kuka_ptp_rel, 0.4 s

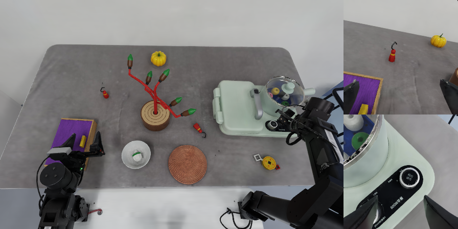R joints -32 78 53 -27 4 12, 298 -503 125, 43 -40 -81, -70 -71 -2, 53. L joints -1 2 0 -8 4 -13, 243 288 132, 98 -5 -19, -1 -98 22, 91. Camera 0 6 770, 46 -4 -89, -1 -100 4

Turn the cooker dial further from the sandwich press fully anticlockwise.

R: PTP_REL {A1 -0.10, A2 1.71, A3 1.45, A4 -0.68, A5 0.86, A6 -0.07}
R: GRIP(51.8)
